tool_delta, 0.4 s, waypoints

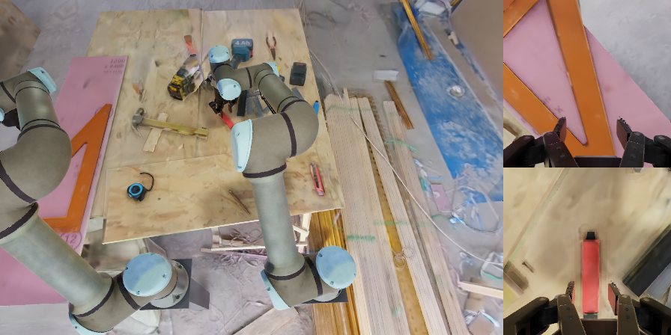R -116 989 843, 0 100 0, 82 0 58, 46. L -799 867 614, 0 100 0, -77 0 64, 67. Camera 1036, 0 87 49, 100 0 0

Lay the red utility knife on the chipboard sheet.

R488499545500500500501 L500500500500500500499
